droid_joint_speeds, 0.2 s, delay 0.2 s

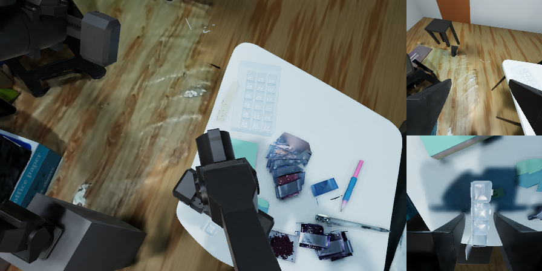R joints 37 95 54 -51 0 43, 205 -74 19, -3 -3 -100, -10 -99 3, 42. L joints 1 70 74 -44 -1 -1, 353 238 284, 76 2 -64, 4 -100 1, 86. Camera 134 -69 683, 29 15 -94, 44 -90 0

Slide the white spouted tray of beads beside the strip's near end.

[0.00, -0.09, 0.12, -0.21, 0.01, 0.01, 0.50, 0.00, 0.00, 0.00, 0.00, 0.00, 0.00, 0.00]
